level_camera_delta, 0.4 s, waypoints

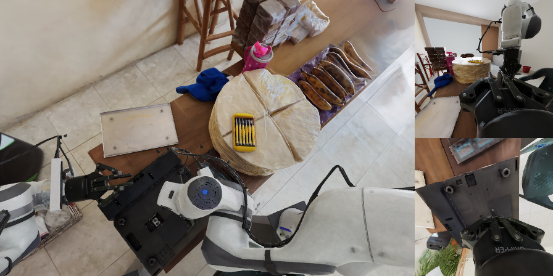R 23 755 12, -11 99 -7, 46 -1 -89, 3. L -150 661 96, 98 -2 22, 22 3 -98, 21. Camera 914, 14 93 35, 99 -15 0

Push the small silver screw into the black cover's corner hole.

R490522499500499503497 L491508501496503501501
